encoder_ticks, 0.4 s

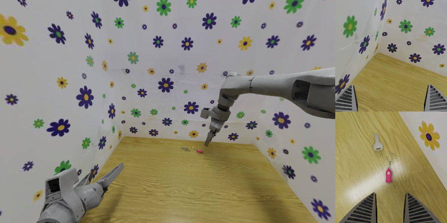R joints 27 -37 -107 -71 49 -60 51, 474 -222 103, 9 13 -99, 82 -57 0, 49. L joints 141 -17 -10 -168 -16 32 -10, 209 266 169, 92 2 -38, 13 -95 28, 119. Base. Camera -122 22 594, 90 1 -44, 1 -100 1
2359,1624,828,1238,2602,1363,2627,49,3656,1856,1935,136,1865,2410,1933,119,0,0,2048

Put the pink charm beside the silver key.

done
